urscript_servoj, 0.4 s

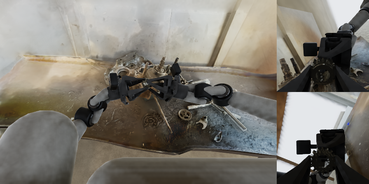R joints -27 57 -49 -114 106 25 -39, 436 19 208, 16 97 16, 37 9 -93, 35. L joints 13 40 -9 -120 30 -28 -61, 435 38 208, 13 -96 24, -90 -22 -39, 34. Torso joints 708. Base. Camera 62 58 550, 70 0 -72, 1 -100 0
servoj([-0.4628, 0.9970, -0.8528, -1.9949, 1.8527, 0.4430, -0.6857]) # right
rq_move(155) # right
servoj([0.2192, 0.7000, -0.1502, -2.1024, 0.5168, -0.4962, -1.0608]) # left
rq_move(160) # left
set_torso([0.708])
set_base([0.000, 0.000, 0.0000])

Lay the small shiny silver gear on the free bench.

servoj([-0.4628, 0.9970, -0.8538, -2.0007, 1.8579, 0.4430, -0.6856]) # right
rq_move(92) # right
servoj([0.2214, 0.7000, -0.1502, -2.1006, 0.5112, -0.4972, -1.0608]) # left
rq_move(255) # left
set_base([0.000, 0.000, -0.0002])
